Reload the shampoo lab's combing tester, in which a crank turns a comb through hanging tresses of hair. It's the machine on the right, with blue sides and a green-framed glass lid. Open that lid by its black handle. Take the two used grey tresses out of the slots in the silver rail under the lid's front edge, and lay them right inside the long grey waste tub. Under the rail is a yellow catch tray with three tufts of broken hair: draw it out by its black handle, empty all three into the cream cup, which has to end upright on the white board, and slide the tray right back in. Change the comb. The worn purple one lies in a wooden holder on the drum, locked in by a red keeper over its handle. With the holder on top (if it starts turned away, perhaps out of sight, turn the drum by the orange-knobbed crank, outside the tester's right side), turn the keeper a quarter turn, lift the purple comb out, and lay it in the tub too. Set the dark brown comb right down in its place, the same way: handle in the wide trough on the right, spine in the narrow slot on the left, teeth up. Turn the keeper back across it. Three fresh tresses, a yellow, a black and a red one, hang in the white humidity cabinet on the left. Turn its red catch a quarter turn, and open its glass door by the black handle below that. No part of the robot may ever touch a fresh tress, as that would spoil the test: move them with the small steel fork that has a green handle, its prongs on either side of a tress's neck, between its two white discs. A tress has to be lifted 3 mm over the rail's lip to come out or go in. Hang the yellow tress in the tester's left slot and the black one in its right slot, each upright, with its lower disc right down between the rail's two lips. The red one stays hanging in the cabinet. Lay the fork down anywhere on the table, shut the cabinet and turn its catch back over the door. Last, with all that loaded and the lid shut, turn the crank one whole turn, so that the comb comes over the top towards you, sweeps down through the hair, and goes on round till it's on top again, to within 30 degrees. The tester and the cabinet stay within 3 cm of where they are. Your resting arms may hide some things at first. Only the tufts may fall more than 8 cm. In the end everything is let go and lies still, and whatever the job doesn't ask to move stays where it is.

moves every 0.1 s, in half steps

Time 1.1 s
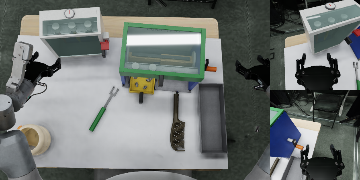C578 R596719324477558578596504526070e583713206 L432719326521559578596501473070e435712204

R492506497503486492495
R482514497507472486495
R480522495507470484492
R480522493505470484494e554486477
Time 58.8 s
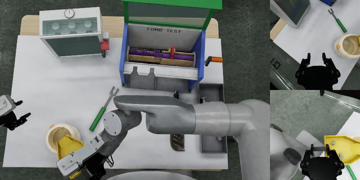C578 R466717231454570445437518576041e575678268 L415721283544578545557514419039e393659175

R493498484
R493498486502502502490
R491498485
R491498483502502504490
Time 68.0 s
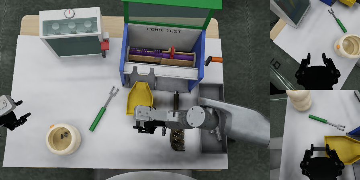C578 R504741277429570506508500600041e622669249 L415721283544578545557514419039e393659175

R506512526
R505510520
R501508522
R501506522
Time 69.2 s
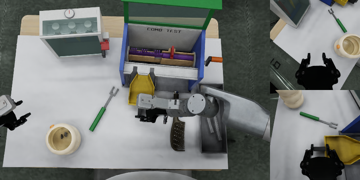C578 R506746286429570506508499600041e620669251 L415721283544578545557514419039e393659175

R498496504
R498498502e500508496
hold
hold
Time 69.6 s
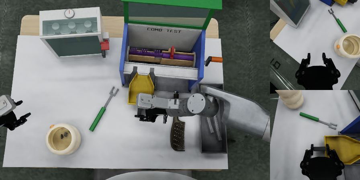C578 R505745286429570507508499600041e620670251 L415721283544578545557514419039e393659175

hold
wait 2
R501508516
R502516532
R502510524
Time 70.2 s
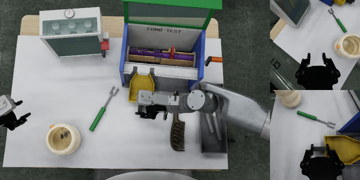C578 R506747289429570506508499600041e619671252 L415721283544578545557514419039e393659175

R501506522
R500506526
R500504526
R501502522
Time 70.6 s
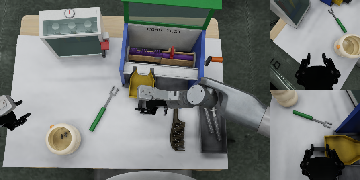C578 R506748293429570506508499600041e617671253 L415721283544578545557514419039e393659175

R503502520
R503502518
R503502516
R503502516
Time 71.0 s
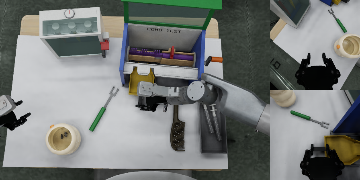C578 R506748296429570506508499600041e616671254 L415721283544578545557514419039e393659175

R503502516
R503502516
R503502512
R504502506500502498515
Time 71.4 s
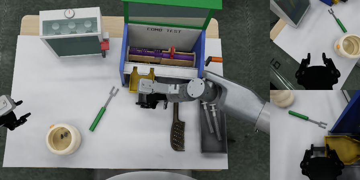C578 R506749298429570506508499600042e615671255 L415721283544578545557514419039e393659175

R502502504500500498515
R500500502502500500511
Re500506496
hold
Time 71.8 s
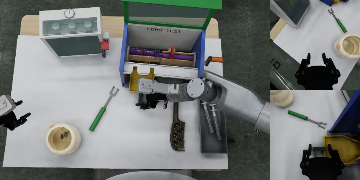C578 R506748299429570507508498600054e615671254 L415721283544578545557514419039e393659175

hold
hold
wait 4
R514468499498504498500
R528436498498508496500
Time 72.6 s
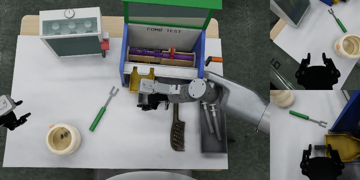C578 R508745297430572507510500599054e617670253 L415721283544578545557514419039e393659175

R524440506499520492500
R514462505497532488500
R504474496495532486496
R502480494495532486500
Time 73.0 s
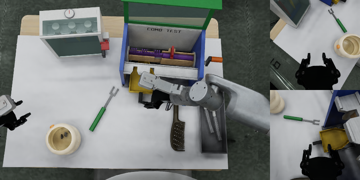C578 R513738298442579520533501594052e620669251 L415721283544578545557514419039e393659175

R500476494495532488494e487538489
R499472490495532488500e481546491
R499468490495532488495
R501464492493532488500
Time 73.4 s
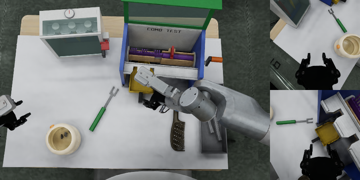C578 R515732298458586529556499583046e616676250 L415721283544578545557514419039e393659175

R502454494495532490494
R502448494497532490495e472490534
R510436501497534490492e484444557
R523422516503536486493
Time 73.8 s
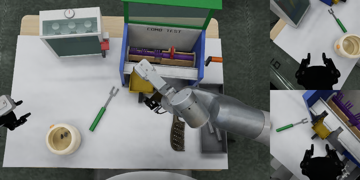C578 R517724296471590533573499568040e611677254 L415721283544578545557514419039e393659175

R526422532509534491492
R525428540510534497493e509364551
R536442557514536499493e512386531
R536454564518534501500
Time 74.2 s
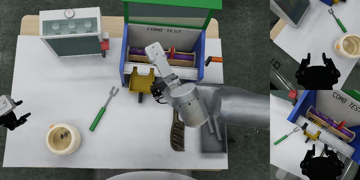C578 R523710304484588545590494543029e612655264 L415721283544578545557514419039e393659175

R532476560514534503500
R530490560514536505500e500468506
R530500562514536507500
R524506562514534507500
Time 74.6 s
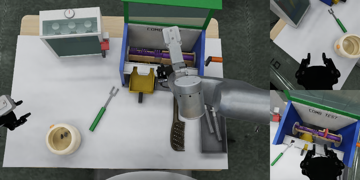C578 R529707315493583556598495521028e612650265 L415721283544578545557514419039e393659175

R522516560512534507500
R521522551510532505500e479492515
R514518531506520502500e483482513
R508514527506512500500
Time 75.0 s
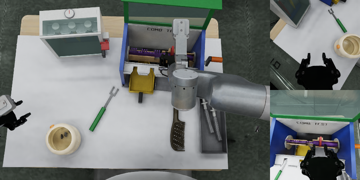C578 R533711326502578562600499498028e608649267 L415721283544578545557514419040e393659175

R508518527506512500500
R507524520504510502500
R503522514502508502500e487484509
R503520510e487476509
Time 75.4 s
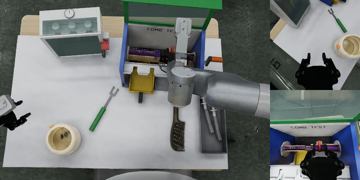C578 R534716330505577564600500492028e606649268 L415721283544578545557514419040e393659175

R501508512
R502510506
R500512504
R500514504e492486505
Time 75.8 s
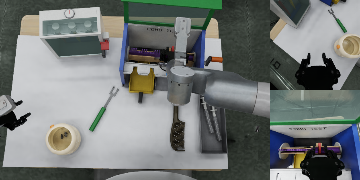C578 R534717331505576565600500492028e606648269 L415721283544578545557514419040e393659175

R500514504e491482507
R501504508
R502502504500500498495
R500500502500500500495
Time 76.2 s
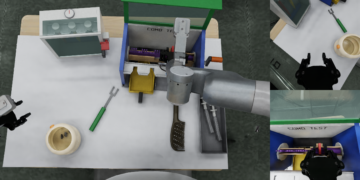C578 R534719332505576564600500492025e604646270 L415721283544578545557514419040e393659175

R500500500500500500492
R502500500500500500492
R502500500500500500492
R502500500500500498492
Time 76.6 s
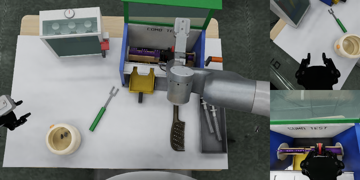C578 R534719332505577564600500492015e605646270 L415721283544578545557514419040e393659175

R500500500500500498493
R500498502500500500494
R502498502500500500495
R500498502500500500495
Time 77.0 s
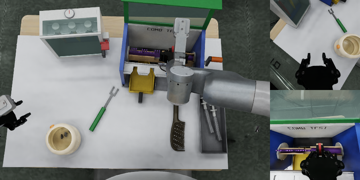C578 R534719332505577564600500492007e605646270 L415721283544578545557514419040e393659175

R500498502500500500495
R500498502500500500495
R500498502500500500495
R500498502500502500506
hold
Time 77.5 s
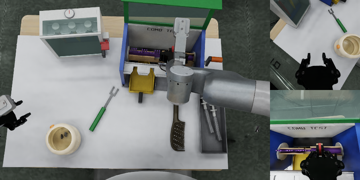C578 R534719332505577564600500492007e605646269 L415721283544578545557514419040e393659175

hold
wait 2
R502498500498484500500
R502498500496468502500
R504498500496462504500
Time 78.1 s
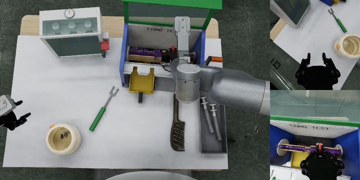C578 R534720332498578563600500503007e608644268 L415721283544578545557514419040e393659175

R504498498494462502500
R504498498494462502500
R504498498496464502500
R502498500498464502500
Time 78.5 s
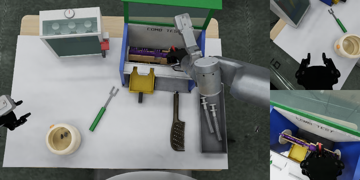C578 R535720332478580555594502534007e617641262 L415721283544578545557514419040e393659175

R502498500498462500500e526502478
R502498498500462502500e523504479
R502498498500464504500
R502498498502464502500
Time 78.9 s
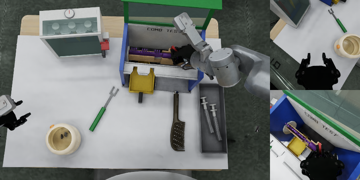C578 R535720332463580547580503559007e621640258 L415721283544578545557514419040e393659175

R502496498502464502500
R500498498502464502500
R500498500504464500500
R500498500504462500500
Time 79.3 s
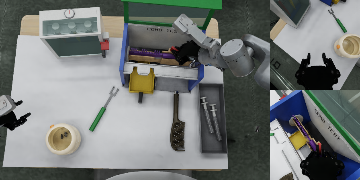C578 R536719332452579538564502577007e622639257 L415721283544578545557514419040e393659175

R500498500504462500500e498504504
R500498500504462500500e493506508
R500498502502464502500
R500500504502464500500
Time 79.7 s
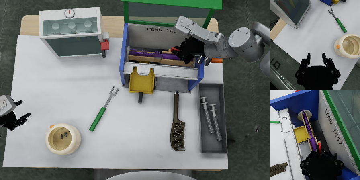C578 R536719332442578525539500592007e621639258 L415721283544578545557514419040e393659175

R500500504502464500500
R500500504502464500500
R500500504502464498500
R498500504500480498500
